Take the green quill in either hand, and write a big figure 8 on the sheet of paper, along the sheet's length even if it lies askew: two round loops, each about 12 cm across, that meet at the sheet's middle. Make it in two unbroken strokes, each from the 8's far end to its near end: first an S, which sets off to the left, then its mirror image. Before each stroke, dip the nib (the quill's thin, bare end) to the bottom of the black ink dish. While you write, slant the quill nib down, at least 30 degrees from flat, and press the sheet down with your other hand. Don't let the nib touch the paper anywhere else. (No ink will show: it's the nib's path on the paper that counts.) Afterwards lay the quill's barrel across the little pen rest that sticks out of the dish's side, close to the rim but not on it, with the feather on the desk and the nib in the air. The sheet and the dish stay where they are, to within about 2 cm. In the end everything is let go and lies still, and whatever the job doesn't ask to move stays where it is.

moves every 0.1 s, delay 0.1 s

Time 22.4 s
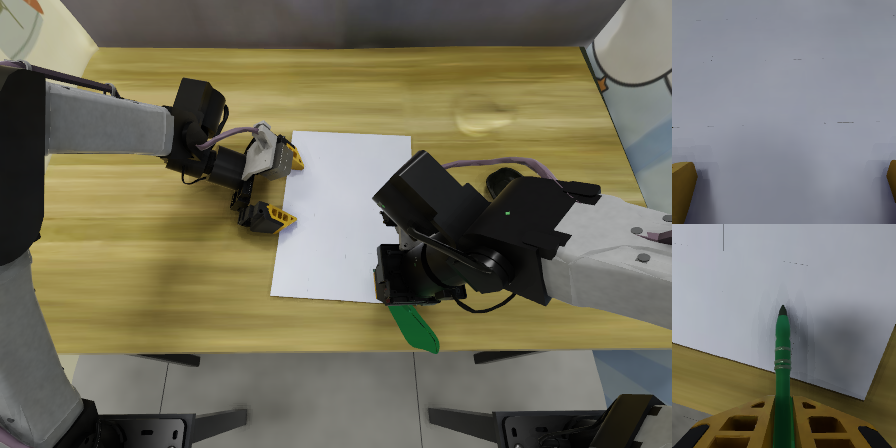C565 R518626288473596507596526513007 L485633329585552493493499400094

R490509489500494502494 L489522494497498508500
R491509491500495502494 L489522494497498508500
R491509492500496502494 L489522494498498508500
R491509492500496502494 L489522494498498508500
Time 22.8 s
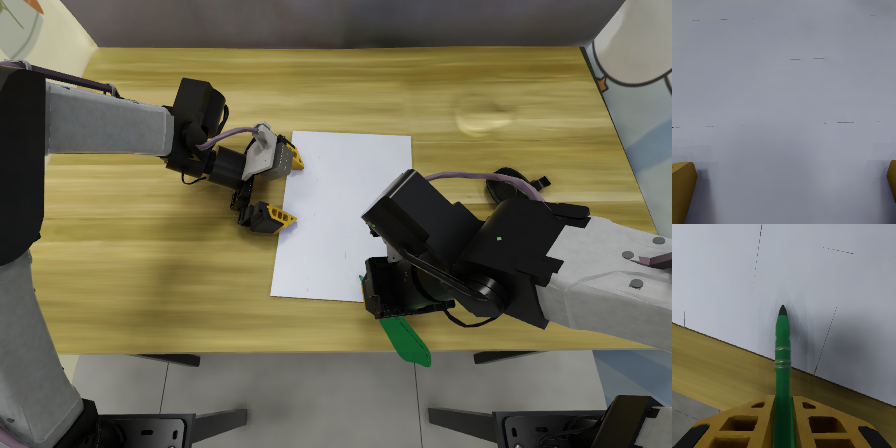C565 R513626286468594510594530519007 L485633329585552493493499400094

R494509493499496501494 L489522494497498508500
R494509494500497502494 L489522494497498508500
R493509494501497503494 L489522494498498508500
R493510494501497503494 L489522494498498508500
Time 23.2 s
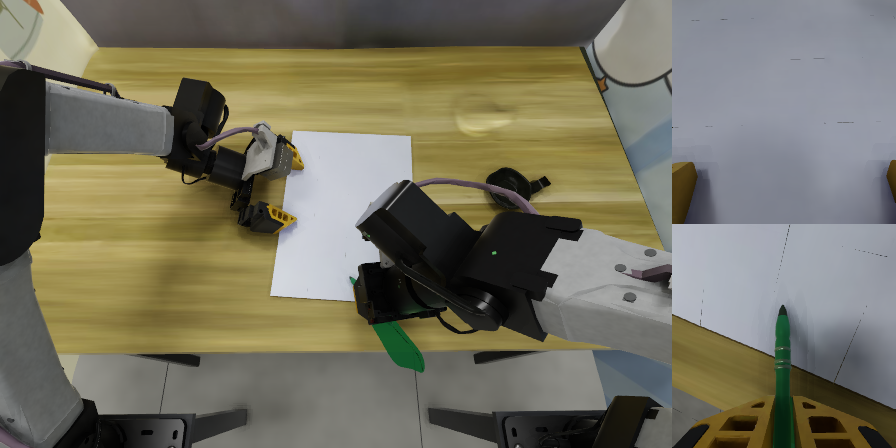C565 R510627285464593512592532522007 L485633329585552493493499400094

R497509495 L489522494497498508500
R500508495498498499494 L489522494497498508500
R501507495497498498494 L489522494498498508500
R500507496497498499494 L489522494498498508500
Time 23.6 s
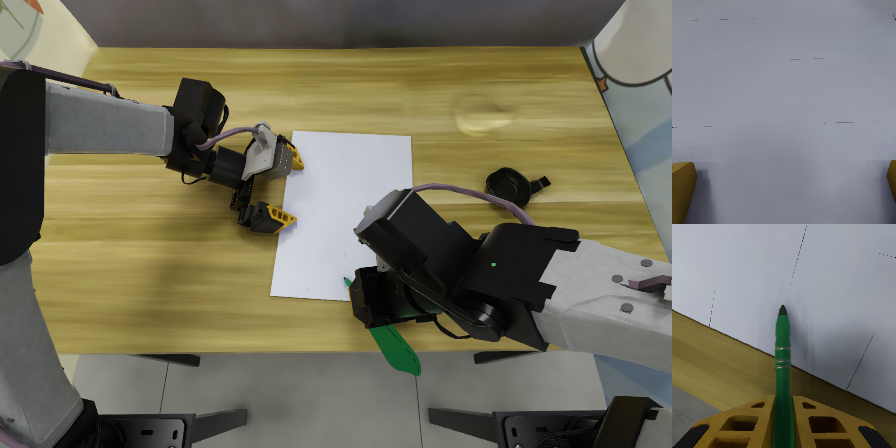C565 R509627285462591513591534524007 L485633329585552493493499400094

R500500500500500500494 L489522494497498508500
L489522494497498508500
L489522494498498508500
L489522494497498508500
L489522494497498508500
L489522494498498508500
L489522494498498508500
L489522494497498508500
L489522494497498508500
L489522494498498508500
L489522494498498508500
L489522494497498508500
R499493501502500502494 L489522494497498508500
R498486502503500504494 L489522494498498508500
R498475505505500507494 L489522494497498508500
R499466508507500509494 L489522494497498508500
R515470516505502506494 L489522494498498508500
R532477524501503503494 L489522494497498508500
